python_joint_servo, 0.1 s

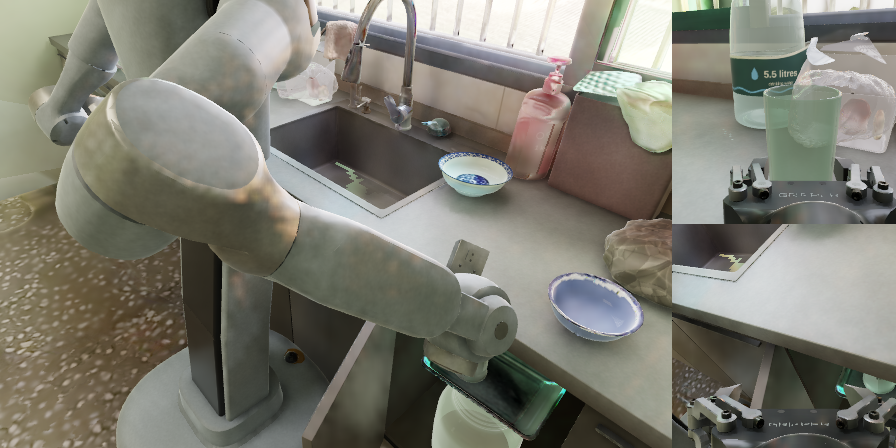R joints -148 51 74 104 39 -1 -57, 125 -406 28, 50 55 -67, 50 -81 -29, 101. L joints 104 -70 -52 -106 -32 1 -12, 421 532 65, 89 40 -22, 41 -91 1, 63. Camera -354 -729 596, 54 60 -59, 75 -67 0
right.servo_j([-2.579, 0.884, 1.294, 1.822, 0.681, -0.012, -0.996])
right.gripper.move(0.101)
left.servo_j([1.824, -1.226, -0.915, -1.854, -0.557, 0.013, -0.202])
left.gripper.move(0.063)

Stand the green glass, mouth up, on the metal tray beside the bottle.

left.servo_j([1.838, -1.217, -0.941, -1.909, -0.570, 0.044, -0.211])
left.gripper.move(0.021)
